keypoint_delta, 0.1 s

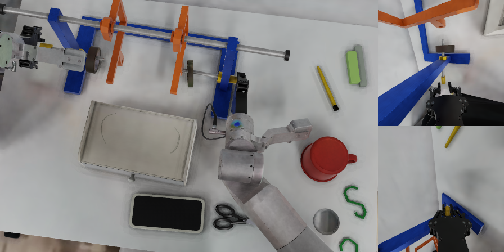R 116 1040 381, 8 51 86, -9 86 -50, 17. L -340 1014 452, 8 91 40, -16 41 -90, 26. Camera 1100, 0 97 26, 100 0 0

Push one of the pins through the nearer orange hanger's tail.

R498500499496515492500487509 L500500500499502496501498504
